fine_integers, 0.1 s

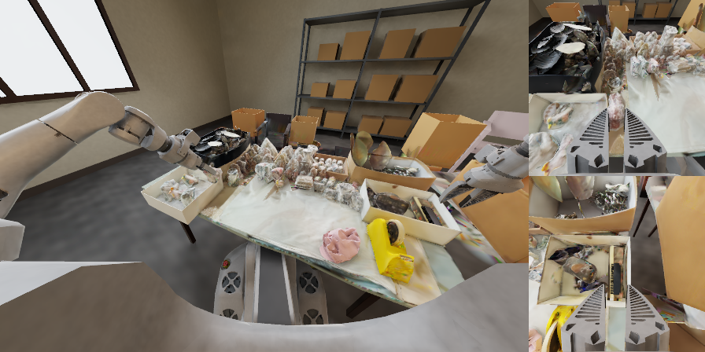R 164 -685 180, 23 -10 -97, -41 -91 0, 49. L 341 281 201, 54 -27 -80, -44 -90 0, 35. Base. Camera -234 23 587, 81 0 -58, 0 -100 -1
16405,-68481,17967,29997,-6368,3764,4854,34131,28092,20090,27743,-6466,9270,3532,0,0,0

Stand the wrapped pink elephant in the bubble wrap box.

16390,-68508,17966,29994,-6371,3767,5004,34571,28685,19673,27799,-6334,9174,2431,-9,9,-2
